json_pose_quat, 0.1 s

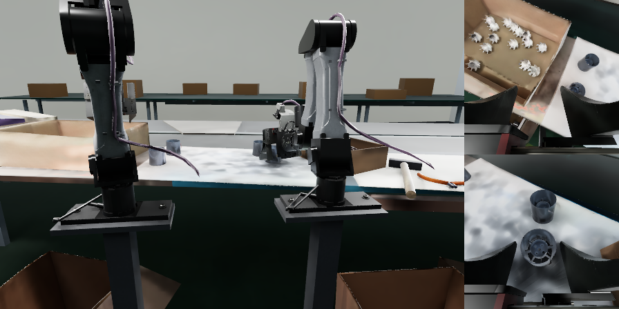R 350 -182 24, 89 37 -27, 38 -92 -3, 85. L 329 320 160, 88 17 -45, 20 -98 0, 83. Camera -565 52 286, 96 -10 -27, -11 -99 0
{"right": {"position": [0.350, -0.182, 0.024], "rotation": [0.127, -0.783, -0.147, -0.591], "gripper": 0.085}, "left": {"position": [0.329, 0.320, 0.160], "rotation": [0.050, -0.847, -0.085, -0.523], "gripper": 0.083}}

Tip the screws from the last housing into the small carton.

{"right": {"position": [0.354, -0.184, 0.049], "rotation": [0.118, -0.779, -0.149, -0.598], "gripper": 0.084}, "left": {"gripper": 0.084}}
